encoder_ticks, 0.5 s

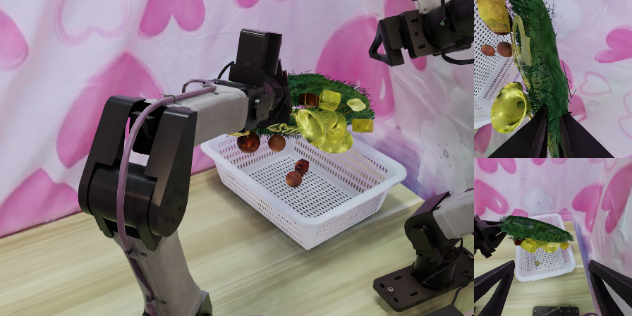R joints 23 45 89 -84 18 15, 154 -219 390, 80 0 -60, 0 -100 0, 90. L joints -49 75 56 -2 -6 -109, 292 -83 284, 68 -64 -36, 45 -2 89, 9. Camera -502 380 752, 75 -36 -56, -44 -90 0
2310,2555,3064,1093,2252,2213,90,1490,2898,2687,2020,1983,805,9

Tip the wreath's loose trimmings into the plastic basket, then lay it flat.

2310,2555,3064,1093,2252,2213,90,1491,2890,2704,2045,1973,788,0
